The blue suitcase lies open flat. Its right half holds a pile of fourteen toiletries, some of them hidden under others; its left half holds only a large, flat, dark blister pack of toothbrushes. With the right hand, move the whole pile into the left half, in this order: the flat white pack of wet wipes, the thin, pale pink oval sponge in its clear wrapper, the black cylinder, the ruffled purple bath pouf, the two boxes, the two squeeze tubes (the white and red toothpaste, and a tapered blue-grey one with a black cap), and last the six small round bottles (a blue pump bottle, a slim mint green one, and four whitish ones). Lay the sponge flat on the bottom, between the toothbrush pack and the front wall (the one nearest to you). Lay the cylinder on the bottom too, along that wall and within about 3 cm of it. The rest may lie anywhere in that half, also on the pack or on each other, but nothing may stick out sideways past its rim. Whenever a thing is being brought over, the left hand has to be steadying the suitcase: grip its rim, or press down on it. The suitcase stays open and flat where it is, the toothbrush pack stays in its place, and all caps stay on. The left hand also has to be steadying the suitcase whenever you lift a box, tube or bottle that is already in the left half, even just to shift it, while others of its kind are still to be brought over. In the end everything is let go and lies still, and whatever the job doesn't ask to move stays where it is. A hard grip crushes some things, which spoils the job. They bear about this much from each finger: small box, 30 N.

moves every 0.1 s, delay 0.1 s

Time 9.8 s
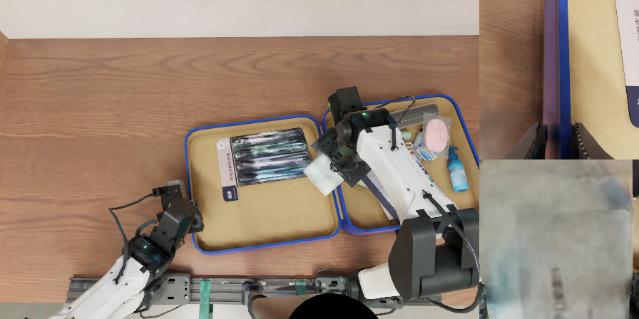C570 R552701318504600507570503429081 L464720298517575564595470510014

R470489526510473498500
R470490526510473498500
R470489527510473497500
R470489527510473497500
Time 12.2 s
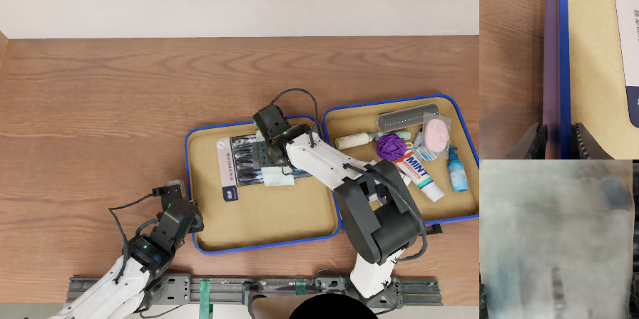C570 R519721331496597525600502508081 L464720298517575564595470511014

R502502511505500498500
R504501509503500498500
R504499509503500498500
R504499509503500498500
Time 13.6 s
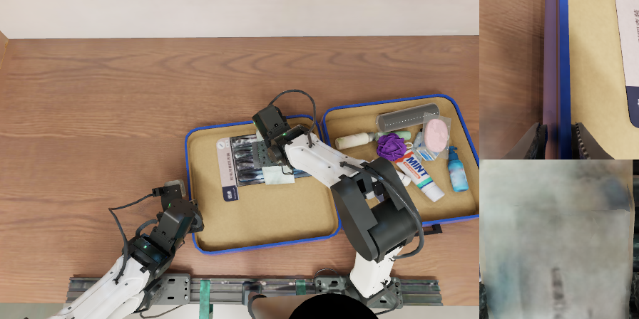C570 R520723332498596528600499509081 L464720298517575564595470511014

R498497503
R498497503
R499498502
hold
hold
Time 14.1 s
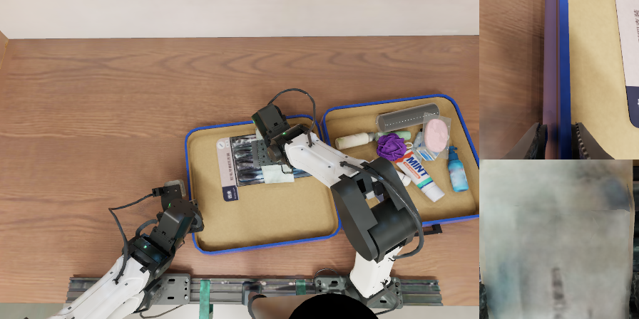C570 R519722333498596529600499509081 L464720298517575564595470511014

hold
R500500500500500500514
R500500500500500500512
R500500500500500500506
hold
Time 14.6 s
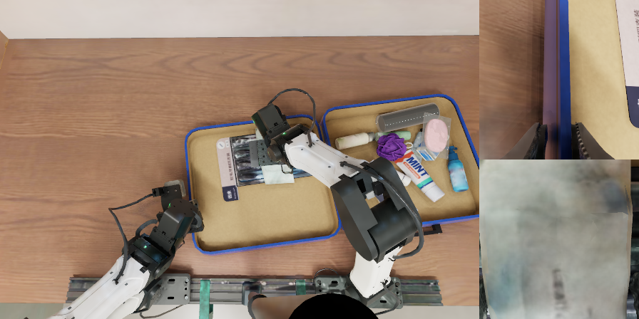C570 R519722333498596529600500509093 L464720298517575564595470511014

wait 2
R498492502501500501500
R497485505502500502500
R496474506503500502500
R497465506503500502500
R496448508505500504494
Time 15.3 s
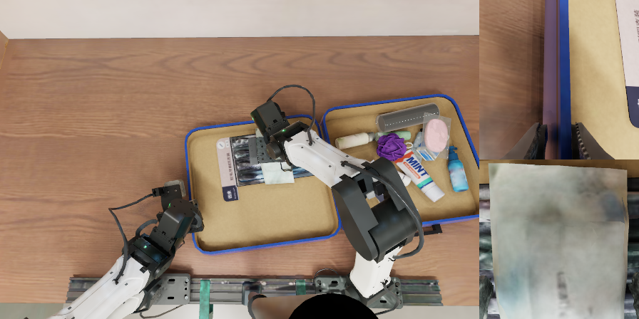C570 R519719334498596528600499509093 L464720298517575564595470511014

R495432512508500505494
R509438509507501504489
R524452504504501502489
R537468497500501499490
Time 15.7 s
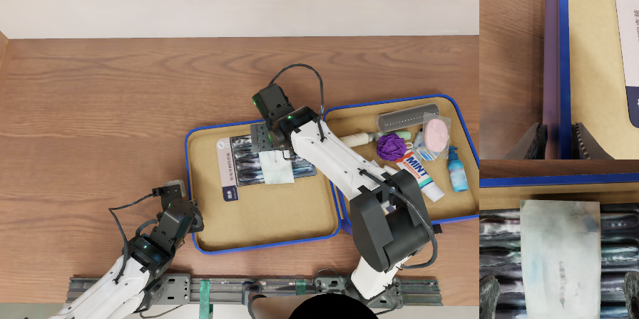C570 R522702337497594533600501507078 L464720298517575564595470511014

R528478496499500499495
R526483496500499500500
R530486495499499500500
R539488493498499500500
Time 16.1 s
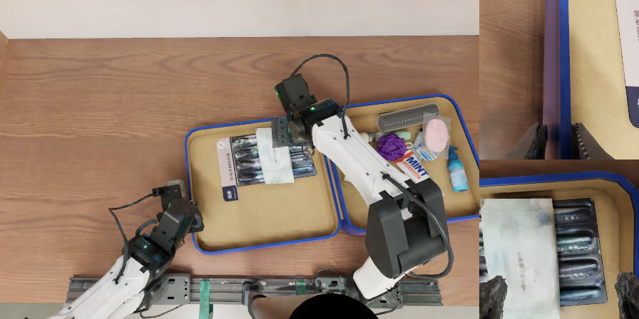C570 R533699338501595530600498504073 L464720298517575564595470511014

R531491491
R530496490498498501500
R532500488497498502500
R538502489496499502500
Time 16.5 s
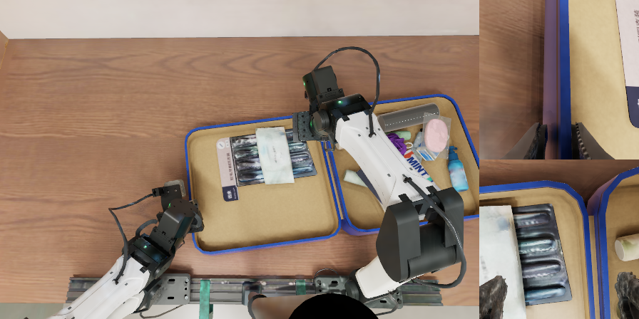C570 R546697339503595531600497501073 L464720298517575564595470511014

R539501490497498502500
R537501491498497502500
R537501490498497502500
R537500492498497503500
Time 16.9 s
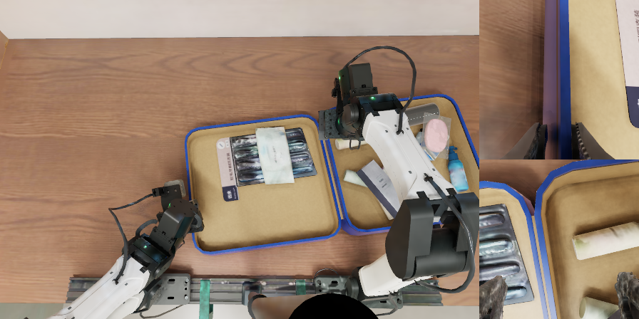C570 R562697340504596529600496497073 L464720298517575564595470511014

R536499493499497503500
R535499494499497503500
R534499496499497503500
R534499498499497503500
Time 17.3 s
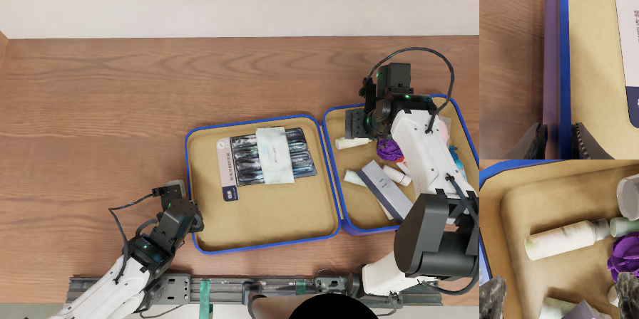C570 R577697339505596528600497495073 L464720298517575564595470511014

R534499501499497503500
R519501501499496503500
R519502501499497503500
R523502502499497503500
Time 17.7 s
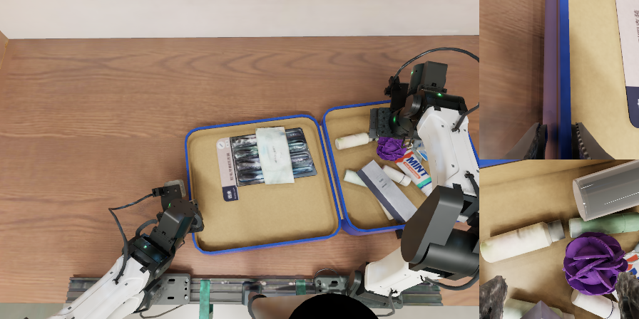C570 R588696339505596528600497494073 L464720298517575564595470511014

R533501504500498503500
R522502502499498503500
R520502502499497503500
R524501503500498503500
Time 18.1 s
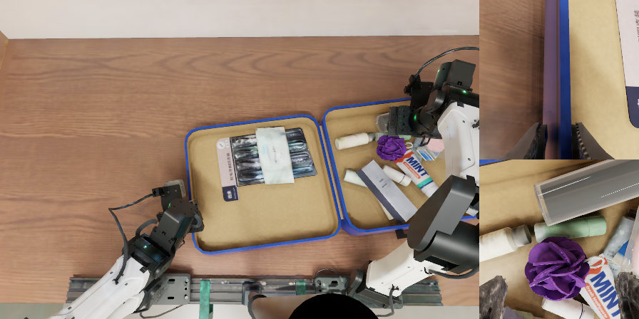C570 R600696340506596527600496492073 L464720298517575564595470511014

R532501505500498503500
R522502501500499503500
R520502503500498504500
R522501504500498504500
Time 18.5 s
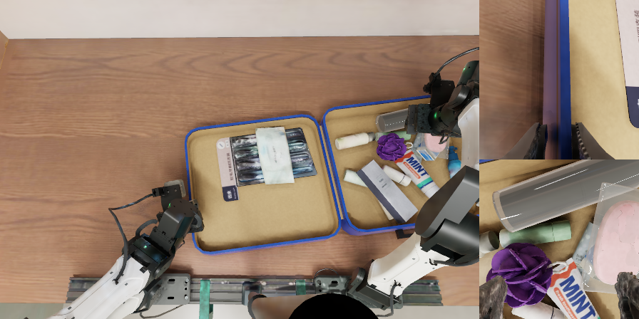C570 R611696341507596527599496490073 L464720298517575564595470511014

R525501506501498504500
R521503502500498503500
R515503502500498504500
R510502503500497504500
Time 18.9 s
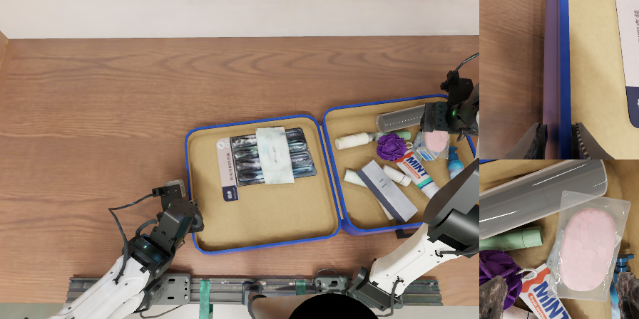C570 R621696342507596527599496488073 L464720298517575564595469511014

R509502503500498504500
R506503501500498504500
R504503501500498504500
R500503501500498504500
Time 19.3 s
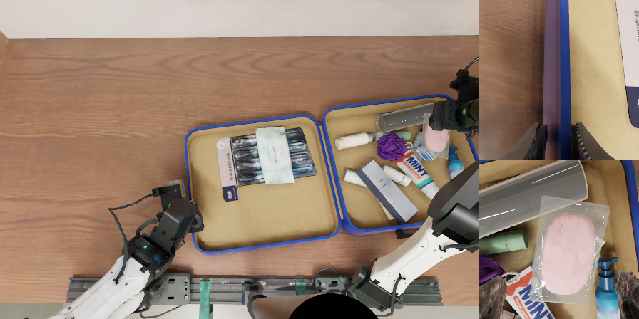C570 R626696343507596527599496488073 L464720298517575564595469511014

R500503501500498504500
R500503500500498505500
R502504500500499505500
R501504500500499505500
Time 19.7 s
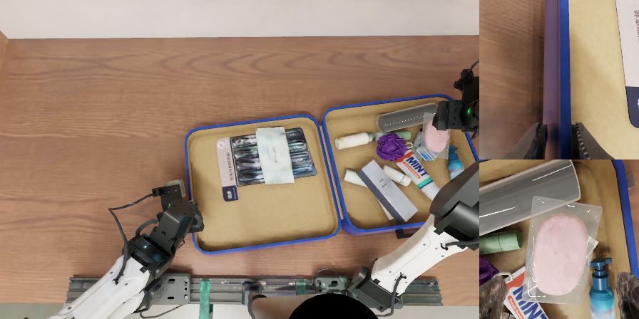C570 R628696343506596527599497488073 L464720298517575564595469511014

R497504500500498504500
R495503501500498504500
R494503501500498504500
R494503501500498504500
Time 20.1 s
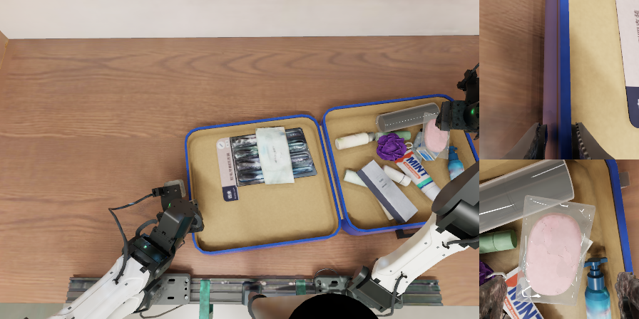C570 R630696343506596527599497488073 L464720298517575564595469511014

R493504500500499504500
R493504500500499504500
R494503500500499504500
R495503500500499503500
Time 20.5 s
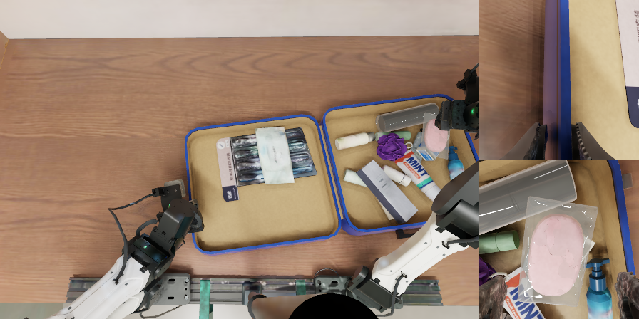C570 R628697343504596527599499489073 L464720298517575564595469511014

R498502500
hold
hold
hold
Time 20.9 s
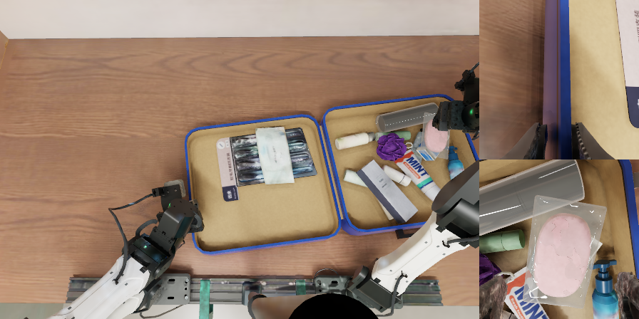C570 R628697343502596527599501490073 L464720298517575564595469511014

hold
R500509499497503501500
R498517499495506502500
R498529497492508502500
R498533496491509501500
R499531494492509500500
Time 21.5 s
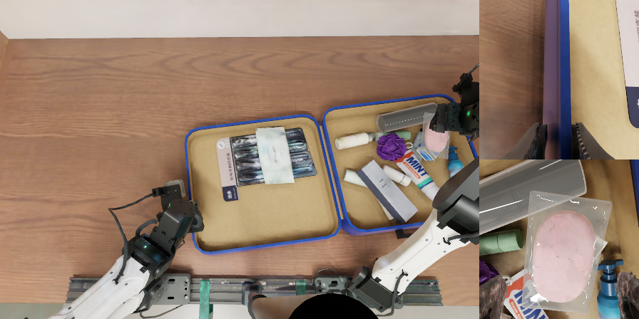C570 R628703342500597523599503484073 L464720298517575564595469511014

R498529494493507499500
R497527493494504499500
R496525493494503499500
R495521493494502499500
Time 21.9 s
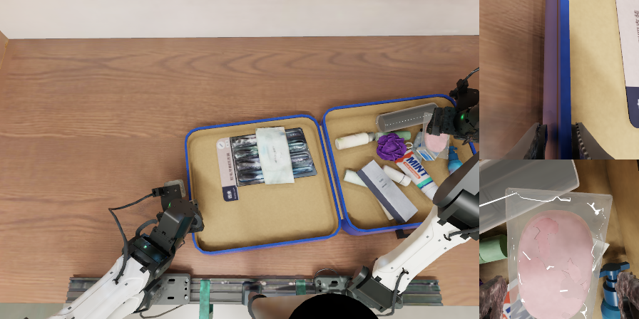C570 R629709342502598520598503480073 L464720298517575564595469511014

R495518495495501499500
R496517497496501499500
R496518497497501499500
R495517496496501499500
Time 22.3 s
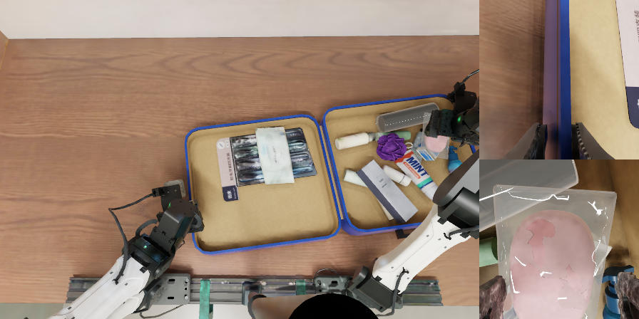C570 R630712342502598520598502479073 L464720298517575564595469511014

R495517496496501499500
R496517498497501499500
R495515497497501499500
R494513495496501500500
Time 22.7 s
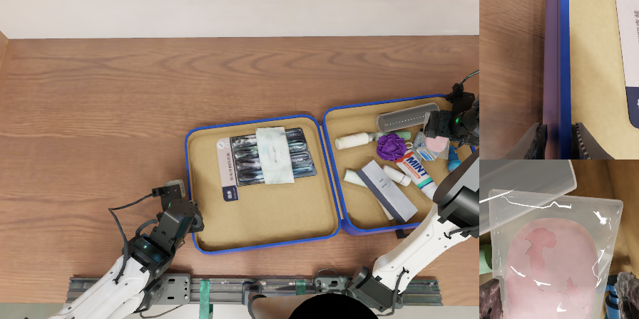C570 R630714343503598521598501479073 L464720298517575564595469511014

R494511495496501500500
R494510496496501500500
R494510495496501500495
R495510495496501499495
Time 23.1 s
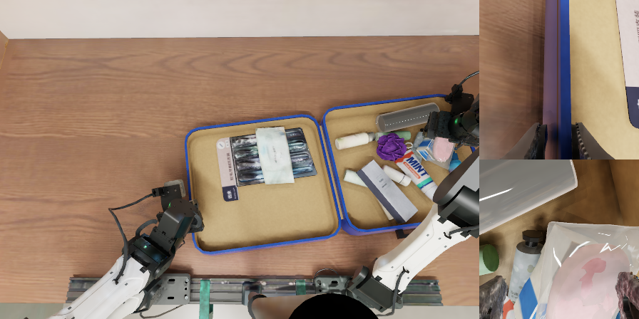C570 R630714343503598521598502479071 L464720298517575564594469511014

R495509496497500499492
R497506498498500499492
R499503498499500500492
R499502499499500501492
